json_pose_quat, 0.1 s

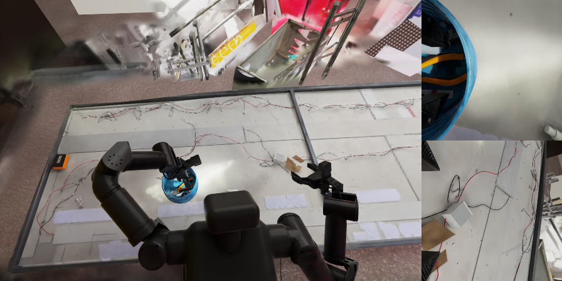R 365 -445 161, 72 31 -62, 37 -93 -2, 103. L 354 162 56, -2 -21 -98, -94 -32 9, 67. Camera -21 60 1229, 48 -3 -88, -5 -100 1
{"right": {"position": [0.365, -0.445, 0.161], "rotation": [0.093, -0.884, -0.167, -0.427], "gripper": 0.103}, "left": {"position": [0.354, 0.162, 0.056], "rotation": [0.095, 0.810, -0.576, 0.052], "gripper": 0.067}}

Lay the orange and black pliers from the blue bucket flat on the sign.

{"left": {"position": [0.356, 0.157, 0.047], "rotation": [0.098, 0.808, -0.578, 0.055], "gripper": 0.066}}
